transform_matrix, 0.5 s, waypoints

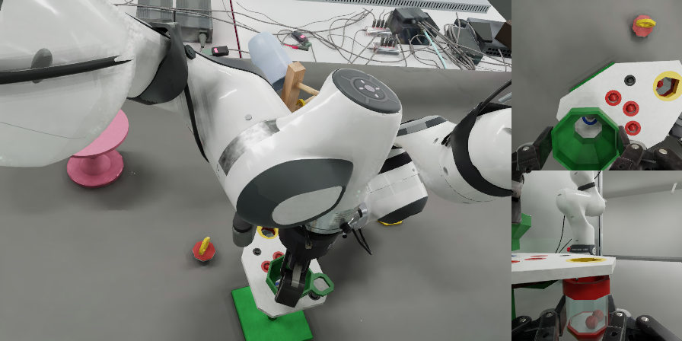R 264 40 113, -36 93 3, 93 36 0, 40. L 152 29 212, -4 2 -100, 94 -35 -4, 68. Camera -116 197 787, 63 -19 -75, -13 -98 14
right matrix: 0.008 0.932 -0.363 0.264 -0.032 0.363 0.931 0.040 0.999 0.004 0.032 0.113; gripper: 0.040
left matrix: 0.351 0.936 -0.039 0.152 0.936 -0.351 0.015 0.029 0.001 -0.041 -0.999 0.212; gripper: 0.068

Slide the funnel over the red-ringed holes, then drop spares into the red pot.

right matrix: 0.008 0.932 -0.363 0.264 -0.032 0.363 0.931 0.040 0.999 0.005 0.032 0.113; gripper: 0.001
left matrix: 0.335 0.942 -0.004 0.152 0.942 -0.335 0.014 0.038 0.012 -0.009 -1.000 0.211; gripper: 0.028
